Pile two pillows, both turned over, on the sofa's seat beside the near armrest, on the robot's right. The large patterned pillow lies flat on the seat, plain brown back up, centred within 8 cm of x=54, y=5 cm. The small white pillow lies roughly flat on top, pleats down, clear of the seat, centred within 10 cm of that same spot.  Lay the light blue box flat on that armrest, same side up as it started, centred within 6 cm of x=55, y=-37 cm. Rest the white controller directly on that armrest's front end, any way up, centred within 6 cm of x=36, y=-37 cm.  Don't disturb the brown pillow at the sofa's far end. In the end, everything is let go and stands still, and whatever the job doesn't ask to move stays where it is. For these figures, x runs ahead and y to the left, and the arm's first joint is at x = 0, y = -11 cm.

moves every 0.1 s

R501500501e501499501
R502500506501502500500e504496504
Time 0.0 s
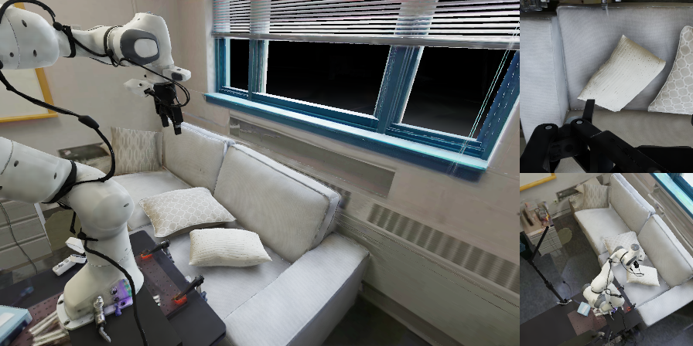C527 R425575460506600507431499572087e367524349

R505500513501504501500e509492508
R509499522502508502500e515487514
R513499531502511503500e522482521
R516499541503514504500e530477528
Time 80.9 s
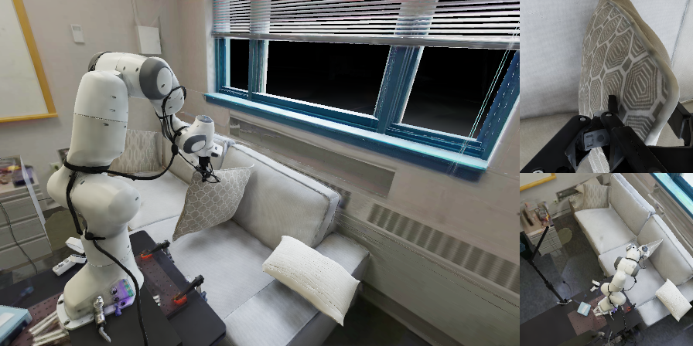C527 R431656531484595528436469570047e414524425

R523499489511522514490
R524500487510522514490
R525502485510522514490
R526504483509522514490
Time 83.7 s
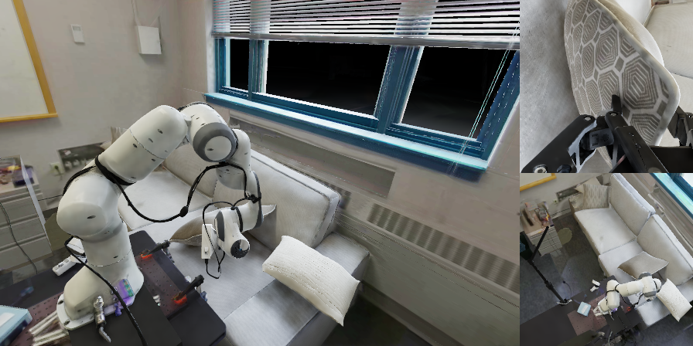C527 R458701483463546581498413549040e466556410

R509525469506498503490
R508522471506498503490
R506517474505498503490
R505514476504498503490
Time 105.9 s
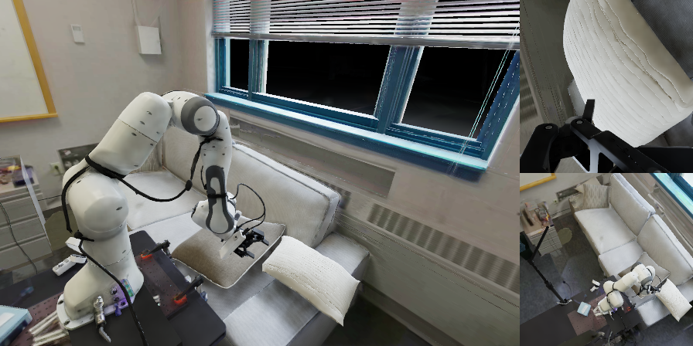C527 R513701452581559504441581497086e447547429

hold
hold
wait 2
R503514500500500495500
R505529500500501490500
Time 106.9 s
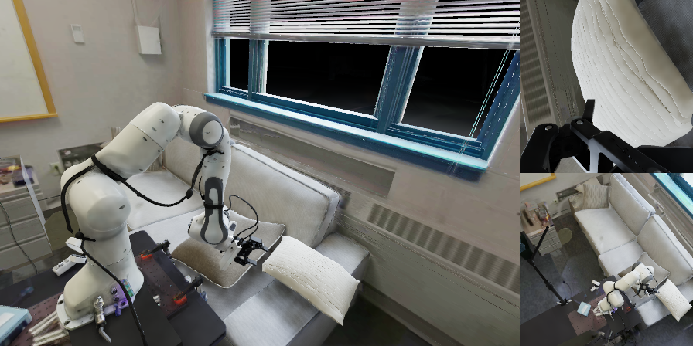C527 R515711451589545504455589498086e449562437

R511563505500505486500
R514561506500505486500
R519551509500505489500
R522543510501504492500
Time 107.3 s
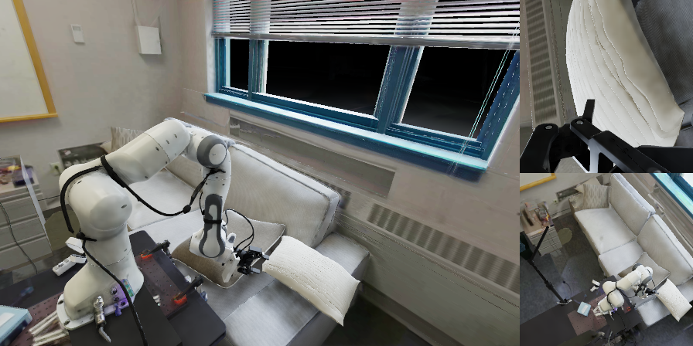C527 R518723454594534503466594498086e451580443

R524532511501504495500
R526524511500504497500
R526519509499504498500
R523518506498504500500
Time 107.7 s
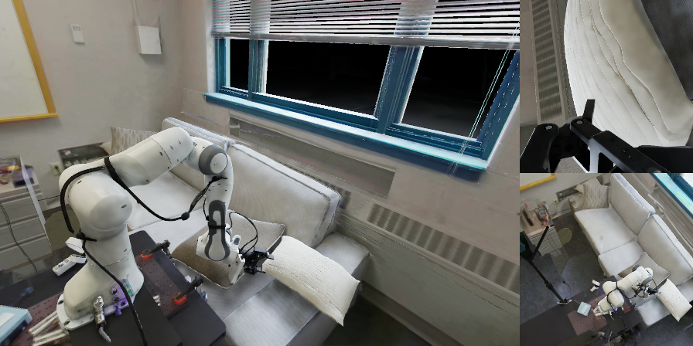C527 R525726459595530503470595501086e451587444

R519519503498504501500
R513520498498504502500
R511520497497504502500
R510519497497504502500
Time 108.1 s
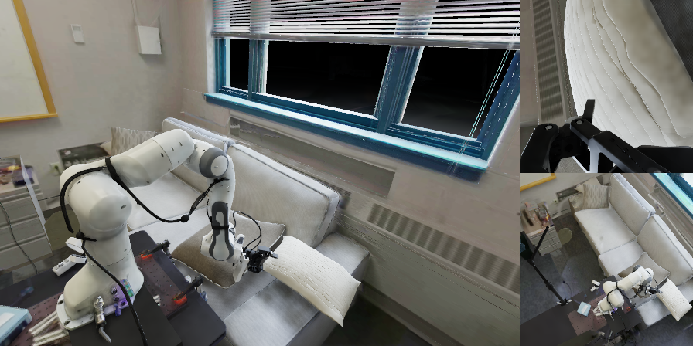C527 R529727461596529503471596501086e452589443

R510519497497504502500
R511519497497504502500
R511518497497504502500
R510518496497504502500
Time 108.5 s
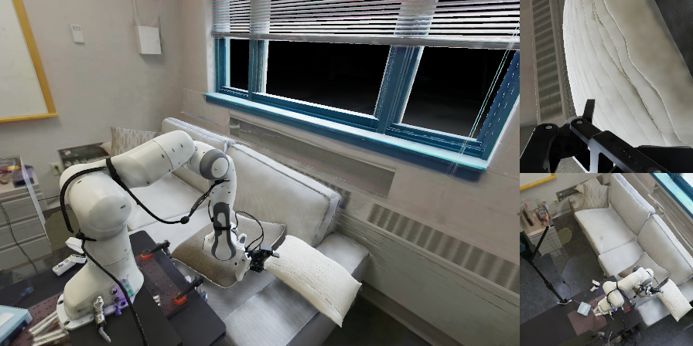C527 R531728463596529503471596501086e452590443

R508518494497504502500
R505517493498504502500
R504517492498504502500
R503517491498504502500
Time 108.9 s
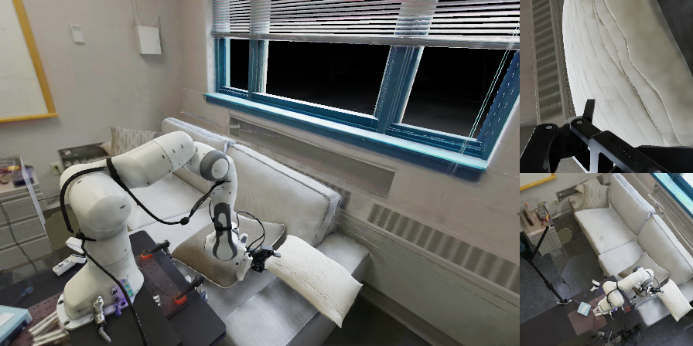C527 R532728464596529503471596501086e453591443

R502516491497504503500
R502516491497504503500
R501514493498503502500
R501511496
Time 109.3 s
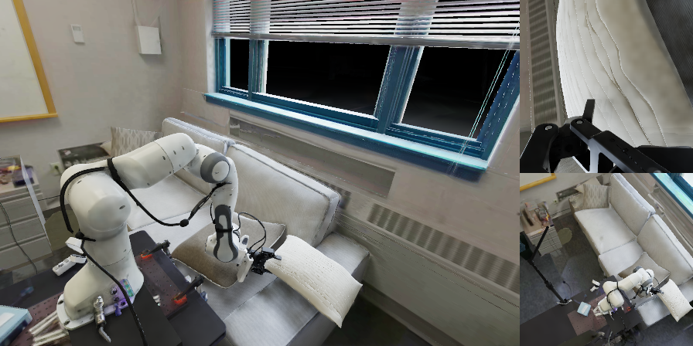C527 R533731462595531500469595500086e454593442

R499507499
R498503501
R498500502
R499498501
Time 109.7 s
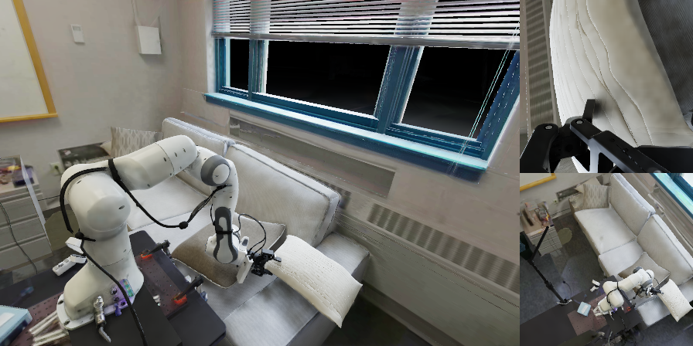C527 R533733462595531499469595500086e454595442

R500497500
R500497499
R500497499
R500497500
R499497500
R499497500
R499497500
R499497500
R499497500
R499498500
R498499499
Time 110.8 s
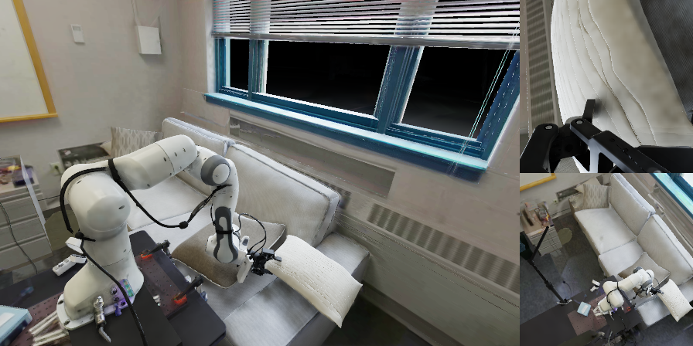C527 R533732462595531499469595500086e454594442

R498499499
hold
hold
hold
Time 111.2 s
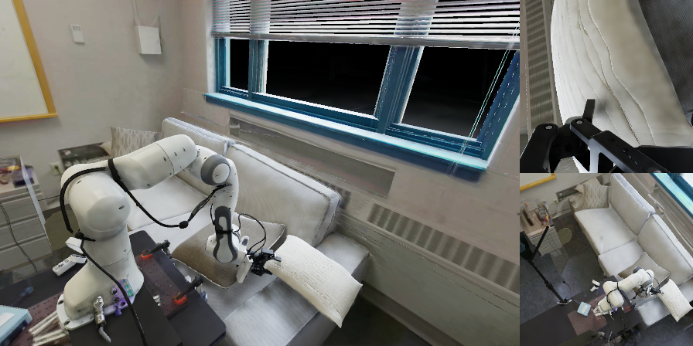C527 R533732461595531499469595500086e454594442

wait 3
R503501503
R505501505
R507502507
R509503509
R510505510
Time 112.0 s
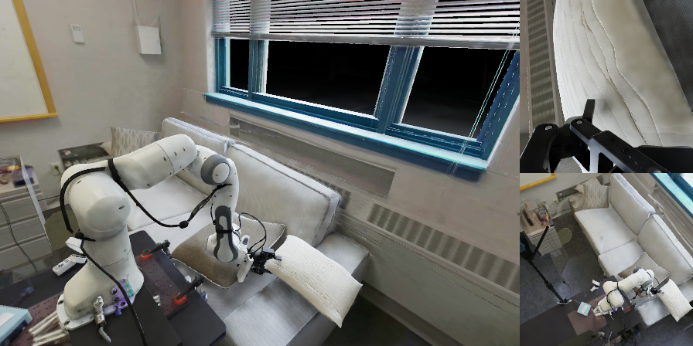C527 R534731463595531499469595500086e454594442

R509506508
R507507506
R505509504
R504510502
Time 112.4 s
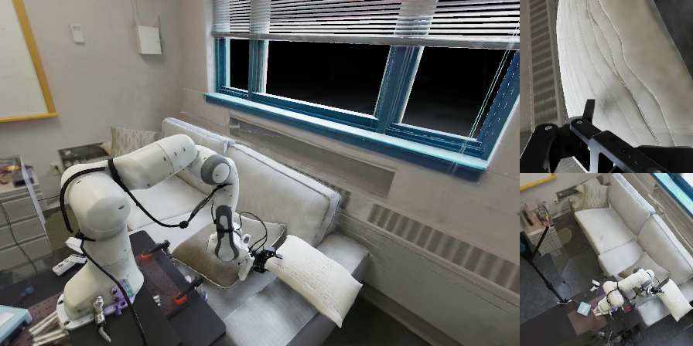C527 R535730464595530500470595500086e454594442

R504510502
R504510502
R503509501
R502508501
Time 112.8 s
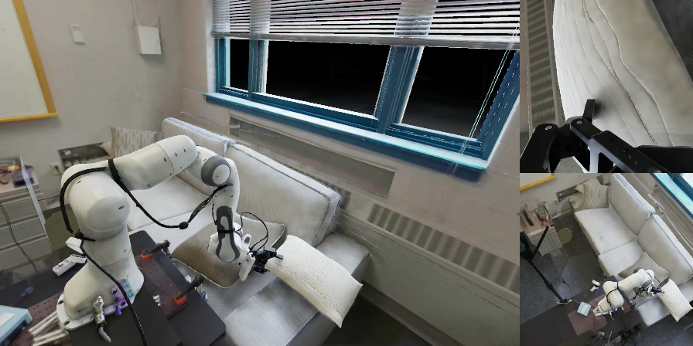C527 R535732464595531500469595500086e454595441

R501506500
R500503500
hold
hold
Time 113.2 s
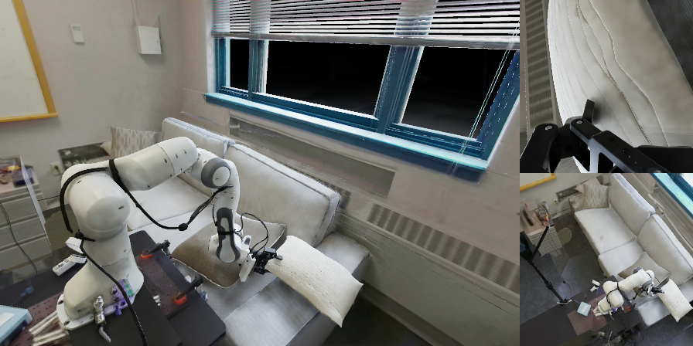C527 R536733465595531500469595500086e454596441

hold
R500499499500500500460
R500499499500500500460
R500499499500500500460
